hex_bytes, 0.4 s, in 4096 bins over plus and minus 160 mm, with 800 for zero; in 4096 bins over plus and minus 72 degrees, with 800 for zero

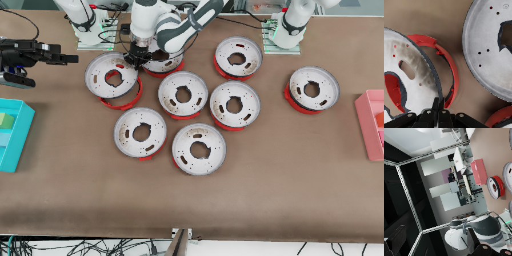R -338 540 403, 100 -1 -2, 1 94 34, 87. L -251 905 607, -30 95 -10, 90 32 30, 4. Camera 1056, 0 95 33, 100 0 0

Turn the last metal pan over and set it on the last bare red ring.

8008008008008008000037FB8C3A3B8097FD7FFFFF
